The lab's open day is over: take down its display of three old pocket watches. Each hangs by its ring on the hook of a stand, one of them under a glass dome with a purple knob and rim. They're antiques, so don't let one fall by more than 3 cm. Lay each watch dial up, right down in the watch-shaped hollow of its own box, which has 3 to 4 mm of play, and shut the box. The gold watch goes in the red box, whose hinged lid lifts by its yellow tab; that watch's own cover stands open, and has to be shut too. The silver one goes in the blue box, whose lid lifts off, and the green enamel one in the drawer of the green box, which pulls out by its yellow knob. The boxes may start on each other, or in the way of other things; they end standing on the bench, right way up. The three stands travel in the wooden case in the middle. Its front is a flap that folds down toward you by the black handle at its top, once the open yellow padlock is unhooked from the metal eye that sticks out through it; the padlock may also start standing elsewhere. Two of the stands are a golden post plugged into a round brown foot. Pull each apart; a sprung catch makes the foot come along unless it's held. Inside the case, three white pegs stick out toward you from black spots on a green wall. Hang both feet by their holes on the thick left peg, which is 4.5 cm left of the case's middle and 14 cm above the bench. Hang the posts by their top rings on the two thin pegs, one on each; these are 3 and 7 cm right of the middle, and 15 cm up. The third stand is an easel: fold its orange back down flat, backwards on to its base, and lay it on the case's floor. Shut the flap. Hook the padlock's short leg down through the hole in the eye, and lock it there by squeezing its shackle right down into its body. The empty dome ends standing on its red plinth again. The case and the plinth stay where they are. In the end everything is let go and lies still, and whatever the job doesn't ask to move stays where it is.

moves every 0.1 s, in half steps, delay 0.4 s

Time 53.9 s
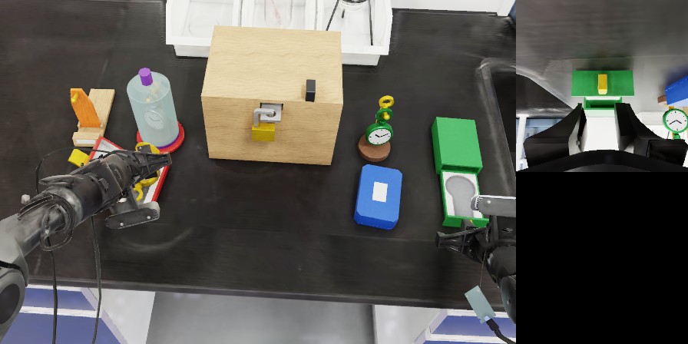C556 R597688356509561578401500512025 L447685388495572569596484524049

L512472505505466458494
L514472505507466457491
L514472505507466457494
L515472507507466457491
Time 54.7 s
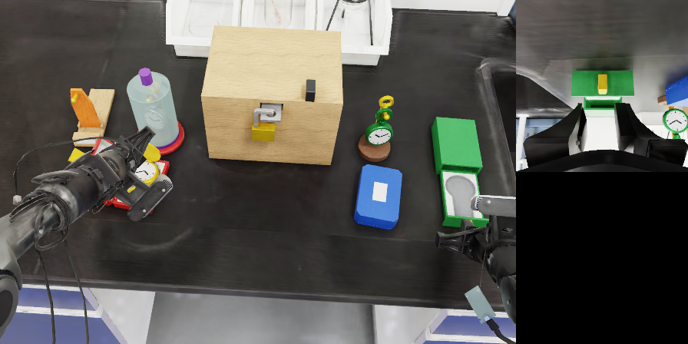C556 R597688356509561578401500512025 L445682386492575566568456559027

L517474513507466457495
L517476515507464455494
L517476515507466455500
L517478517507466455500
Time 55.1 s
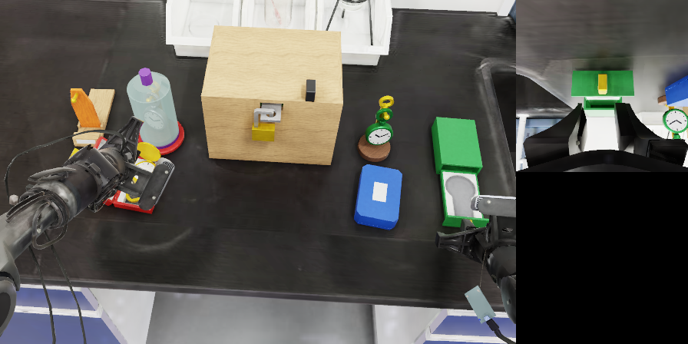C556 R597688356509561578401500512025 L445680386491576564544445571017

L517480519507466457500
L518478521507464457500
L516482523507464457500
L518486523507466457500
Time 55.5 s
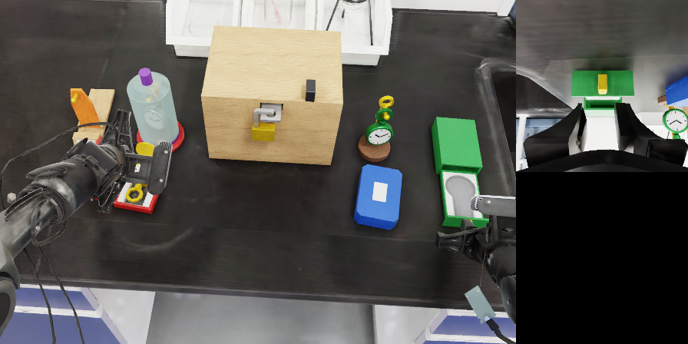C556 R597688356509561578401500512025 L446679386493578562517440578010

L516490525507466457500
L516490527507466455500
L514488529507464455500
L516488531507464455495
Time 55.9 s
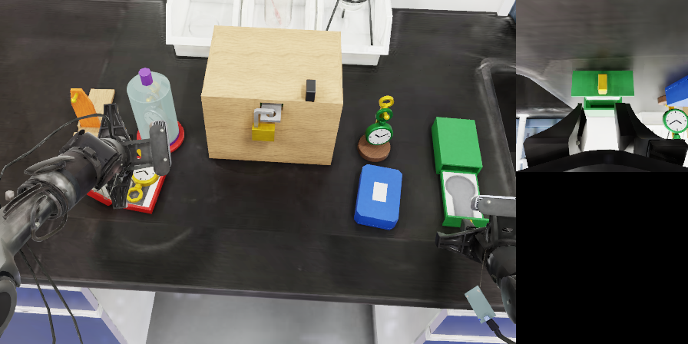C556 R597688356509561578401500512025 L447677386495580560485440578010

L517488533507464457495
L517486535507466457500
L517486537507466455500
L515486537509466455500
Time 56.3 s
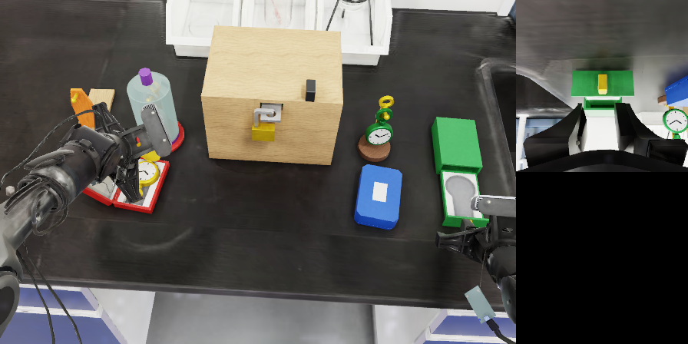C556 R597688356509561578401500512025 L448678388498581558457447573005

L515484537509464455500
L517482539509464455500
L517480539507464455500
L517480539507466457500
